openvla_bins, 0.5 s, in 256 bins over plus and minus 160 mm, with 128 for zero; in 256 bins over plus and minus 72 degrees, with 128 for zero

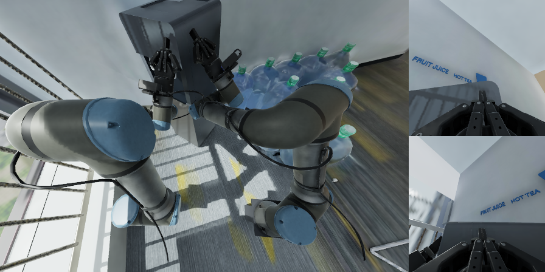R -40 -371 425, -59 -69 -42, 57 -73 38, 0. L -131 -325 406, 20 -89 -40, 93 30 -22, 0. Camera 1061, -4 -48 -87

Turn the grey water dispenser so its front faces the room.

159 116 133 112 120 119 0 163 122 130 122 126 128 0
